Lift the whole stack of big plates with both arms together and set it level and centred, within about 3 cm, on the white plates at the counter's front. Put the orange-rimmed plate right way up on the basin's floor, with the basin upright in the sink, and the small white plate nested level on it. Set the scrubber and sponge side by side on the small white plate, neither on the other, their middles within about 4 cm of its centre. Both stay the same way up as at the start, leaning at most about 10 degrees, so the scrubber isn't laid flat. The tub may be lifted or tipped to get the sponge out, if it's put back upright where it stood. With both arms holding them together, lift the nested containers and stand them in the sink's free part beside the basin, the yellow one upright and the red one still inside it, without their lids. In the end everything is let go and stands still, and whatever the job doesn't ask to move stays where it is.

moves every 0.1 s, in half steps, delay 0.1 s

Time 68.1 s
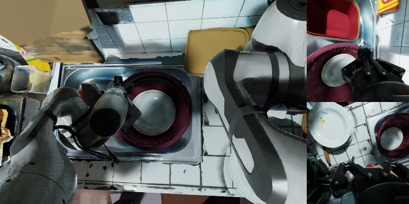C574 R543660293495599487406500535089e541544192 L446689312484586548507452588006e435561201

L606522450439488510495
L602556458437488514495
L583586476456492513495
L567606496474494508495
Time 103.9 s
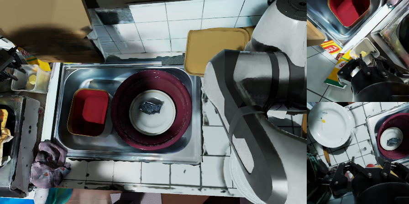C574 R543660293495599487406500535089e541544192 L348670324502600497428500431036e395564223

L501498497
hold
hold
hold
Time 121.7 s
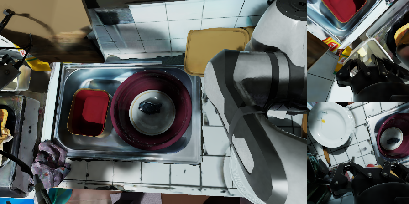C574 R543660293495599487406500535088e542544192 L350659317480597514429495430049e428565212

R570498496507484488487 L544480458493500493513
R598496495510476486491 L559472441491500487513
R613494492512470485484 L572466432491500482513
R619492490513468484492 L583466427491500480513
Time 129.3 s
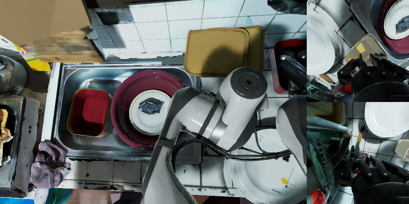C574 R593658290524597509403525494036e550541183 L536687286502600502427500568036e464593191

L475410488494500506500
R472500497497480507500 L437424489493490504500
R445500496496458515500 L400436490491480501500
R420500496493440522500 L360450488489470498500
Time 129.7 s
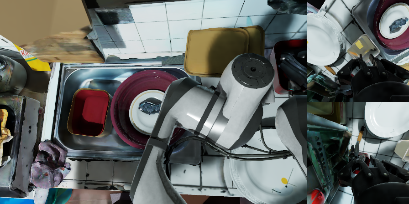C574 R592658291523597509403524490036e550541183 L533673287503600502425501567036e461585190

R408500489492430527500 L337456484488466496500
R404496483492426527500 L330458480487464492500
R402494479493424529500 L332458476489464488500
R401492478495422528500 L335458476489464488500
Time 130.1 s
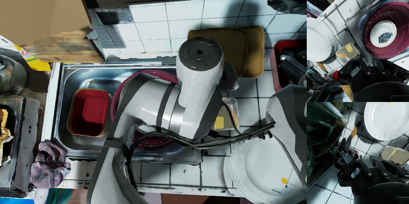C574 R580659291508599509409511460036e549541182 L510666289505600498415505552036e455573186

R401492478495422528500 L339458476491464487500
R404494475495422528500 L341462479491464487500
R408496475496424529500 L342464483493464486500
R414502473502426532500 L342468488493462486500
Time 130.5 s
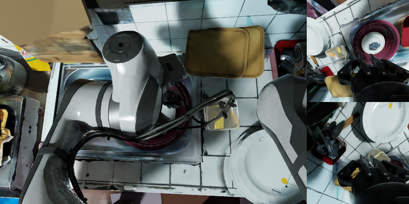C574 R566660289492600504430498429036e548540182 L485660289511599496407512534036e445560182

R419506473512430535500 L345470491493462486500
R426514468521434539500 L347472494493462486500
R427522460526436543500 L349472501493460486500
R432530449529438543500 L351472504494460487500
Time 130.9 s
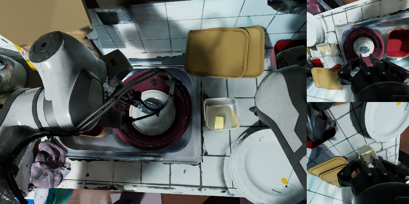C574 R554661286474596503458491409036e548541182 L459657289519598494403519514036e434552181

R438532443532438544500 L352470510494460487500
R443532440532440544500 L352468513494460487500
R444532441533440543500 L353468517497460488500
R455528451529450536500 L349468519495458489500
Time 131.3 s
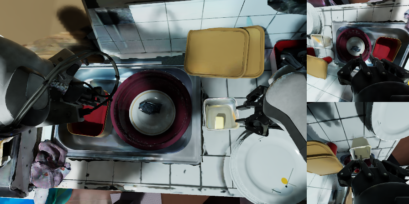C574 R543666279452587503489498401036e548541182 L434655290526596495404526493036e423546182

R464524461526458531500 L347466523495458489500
R480516475518474519500 L369468523493466490500
R493508486512484511500 L391468520494472492500
R499502491509492506500 L436470516497484495500
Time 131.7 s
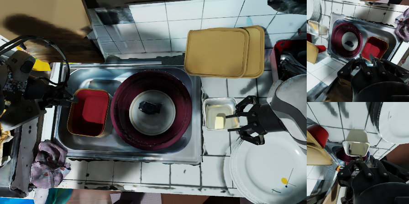C574 R537670274440580500508506401036e549541185 L412654291533594499409531473036e415544184

R501496494508496504500 L470472513497492499500
R501496494508498504500 L491474511
R501496494506498506500 L495478511
R501496494505498504500 L493478512
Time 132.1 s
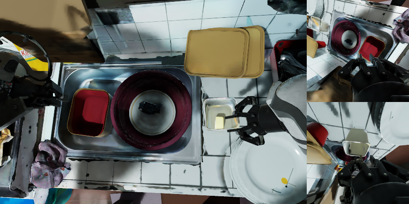C574 R537670274439579501510509401036e549542185 L407653292536593500412534468036e411543185

R500498493 L493478512
R498498494 L493478512
R497498495 L495482511
R496496498 L494490506
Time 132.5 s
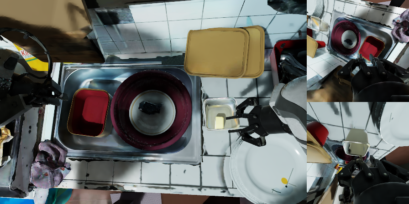C574 R538670273438578501511510401036e549542185 L407651293535594499411533468036e411543185

R496496498 L494496502
R497496499 L496502501
L497504499
hold
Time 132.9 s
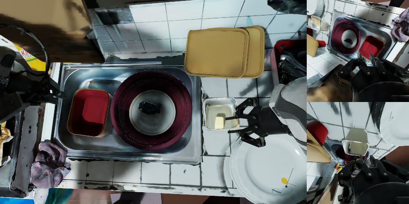C574 R537670273438578501511510401036e549541185 L406650293534594499411532467036e411543186

hold
hold
hold
hold
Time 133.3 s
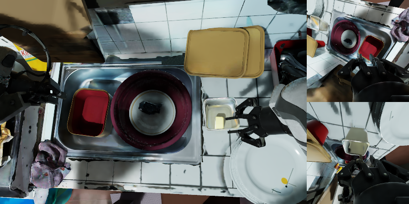C574 R537669273438578501511510401036e549541184 L406650293534594499411532468036e411543186

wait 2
R492518498497506499500
R485536496492510498500
R481552493489512498500
R482562495489510498500
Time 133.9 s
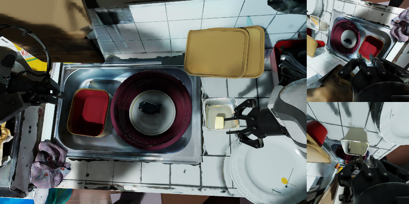C574 R535672272437578502508509401036e548542185 L406650293533594499411531467036e411543186

R488564501491508497500
R493564504495504496500
R498562508
R500560507
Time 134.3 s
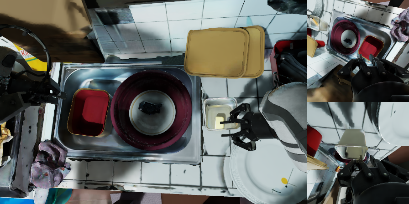C574 R534679271437578501504505400036e547543190 L406650293533594499411531467036e411543186

R503546508
R502532511
R503520512501498497464
R503512515502498499464
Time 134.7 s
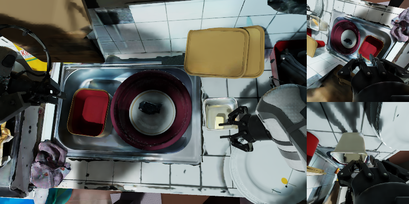C574 R534683270438578501504504400034e546544193 L406650293533594499411531467036e411543186

R501510516502498499466
R501510516502498499476
R502510513502498499485
R503510508500498500493
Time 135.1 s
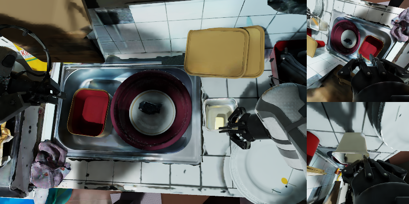C574 R533683271438578501504505400006e546545194 L406650293533594499411531468036e411543186

R505510504500500500494
R506510501500500500494
R505510497
R505510497
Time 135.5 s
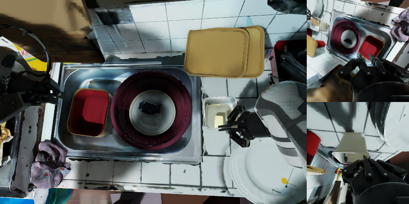C574 R533684272438578502504506400006e546545194 L406650293534594499411532468036e411543186

R505510497
R505510497
R504510495
R504510495
R504496495
R504482495
R504470495
R506456494
R504458492
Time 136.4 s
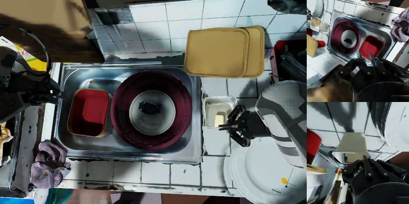C574 R534683273438578502505506400006e546545194 L406650293534594499411532468036e411543186

R501460490
R498464487
R497468485
R496470483
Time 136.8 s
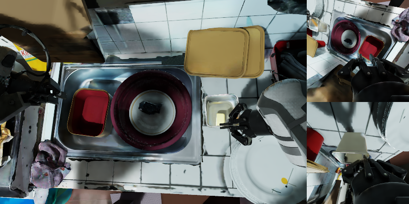C574 R534682274439579502505507400006e547544193 L406650293534594499411532468036e411543186

R494472484
R496478486
R498488487
R501498490
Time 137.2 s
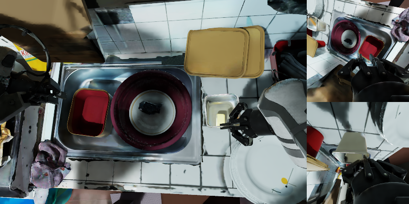C574 R534678273438579502505506400006e547543190 L406650293534594499411532468036e411543186

R501504494
R501506497
R499504503
R499504503
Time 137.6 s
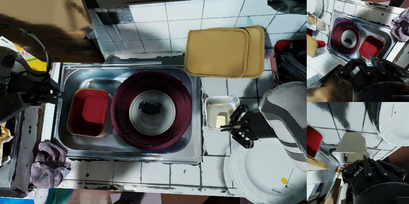C574 R534678271438578501504505400006e547543189 L406650293534594499411532468036e411543186

R501504504
R501504504
R501504504
R501504504
R501504504
R501504504
R503498505501498490494
R504492507499498481494
R509482511499498467494
R511470512500500457494
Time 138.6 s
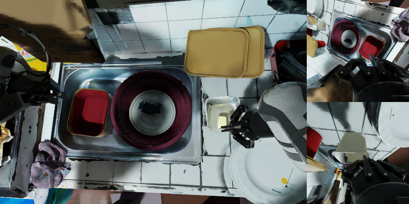C574 R535678271442581499506504400006e547542188 L406650293534594499411532468036e411543186

R509460513503500450494
R508456512504502449494
R509462506507502449494
R510472501507502449494
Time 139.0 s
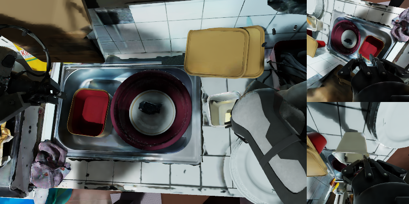C574 R538674274468595497510500401006e546541182 L406650293534594499411532468036e411543186

R511482498507502449494
R509490499507502449494
R508498502507502449494
R508504502506502452494
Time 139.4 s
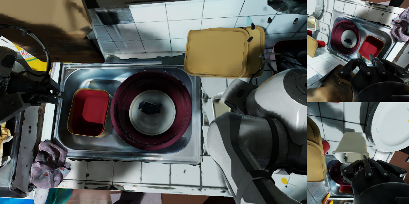C574 R541672274493600497511498401006e545540179 L406650293534594499411532468036e411543186

R508510504506502452494
R508516504506502452494
R506524506505502451494
R505530504503502450494
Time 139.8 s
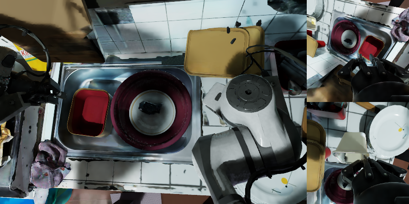C574 R544673275520598499511497401006e543540180 L406650293534594499411532468036e411543186

R506532508503502450494
R506534513501500448494
R506534516503500447494
R504536517503500447494
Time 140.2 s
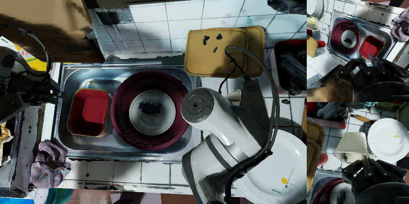C574 R546677274545589500511495401006e539542186 L406650293534594499411532468036e411543186

R501534516504502449494
R500532517503502450494
R497528517504502452494
R496526515504502452494
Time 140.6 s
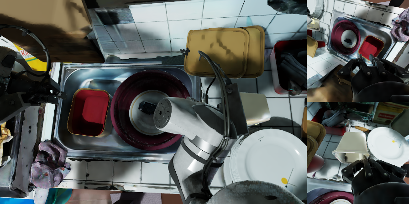C574 R548682275569572501510492401006e531547196 L406650293534594499411532468036e411543186

R493522514505500453494
R491522511505500453494
R488520511504500456494
R485520510503500462494
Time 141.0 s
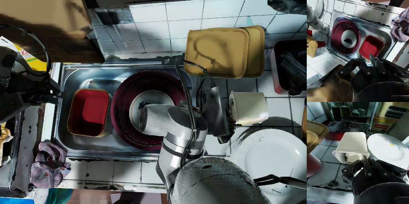C574 R548683275582557502509491401006e524553204 L406650293534594499411532468036e411543186

R482518509504502466494
R481516508503502469494
R480514506503502472494
R479512505504500473494
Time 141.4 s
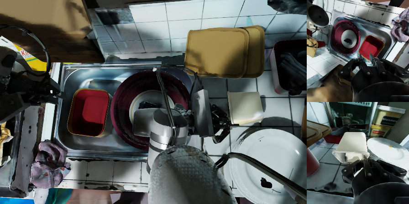C574 R547685276591541502507491401006e516560210 L406650293534594499411532468036e411543186

R481512503503500476494
R482510502503500479494
R484510501502500482494
R484510501502500482494
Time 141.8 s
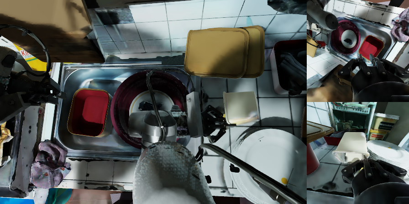C574 R545686276595531503506490401006e511566213 L406650293534594499411532468036e411543186

R486510500502500482494
R486510500502500482494
R486510500502500482494
R486510500502502482494
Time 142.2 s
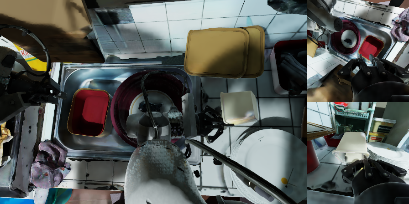C574 R544686276597522503505490401006e507571215 L406650293534594499411532468036e411543186

R488510501503502486494
R490508499502502492494
R493508497
R495504496
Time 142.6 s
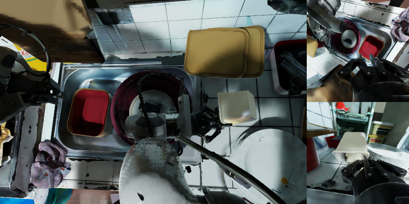C574 R543688277599516503505490401006e504575216 L406650293534594499411532468036e411543186

R495502496
R497502495
R497504495
R497504495
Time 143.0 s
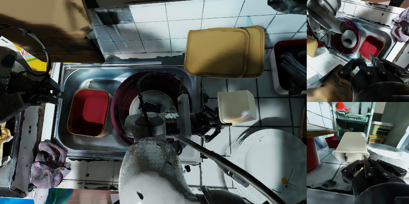C574 R543687277599516503505491401006e504576217 L406650293534594499411532468036e411543186

R497504495
R497502495
R497502495
R498500497
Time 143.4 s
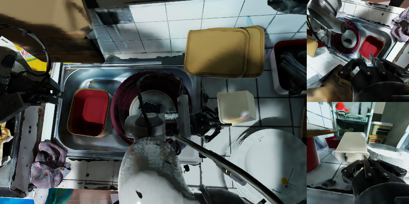C574 R542688277599515503505491401006e503576217 L406650293534594499411532468036e411543186

R499500496
hold
hold
hold
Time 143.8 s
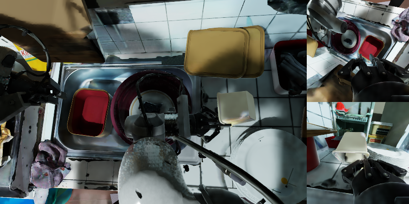C574 R542688276599515503504491401006e503576217 L406650293534594499411532468036e411543186

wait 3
R512496499
R524494496
R530482494500500507494
R532470490501498512494
